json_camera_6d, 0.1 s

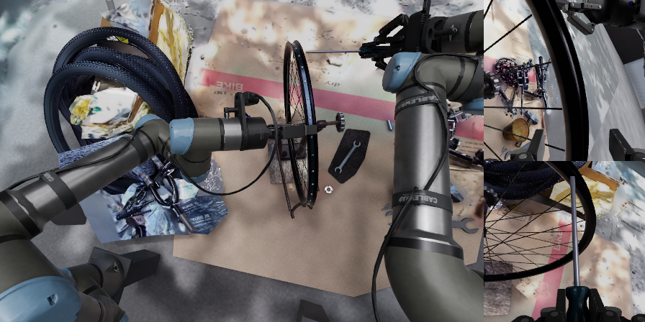R 333 -293 659, -55 -20 81, -2 -97 -26, 24. L 159 -78 613, 96 -10 25, 26 14 -96, 62. Camera 1227, -13 -22 -97
{"right": {"position": [0.333, -0.293, 0.659], "rotation": [-0.833, 0.154, -0.531, -0.016, -0.967, -0.256], "gripper": 0.024}, "left": {"position": [0.159, -0.078, 0.613], "rotation": [-0.059, -0.986, -0.156, 0.259, 0.136, -0.956], "gripper": 0.062}}

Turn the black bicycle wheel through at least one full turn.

{"right": {"position": [0.333, -0.293, 0.659], "rotation": [-0.833, 0.154, -0.531, -0.016, -0.967, -0.255], "gripper": 0.000}, "left": {"position": [0.151, -0.158, 0.615], "rotation": [-0.064, -0.987, 0.145, 0.231, -0.156, -0.960], "gripper": 0.062}}
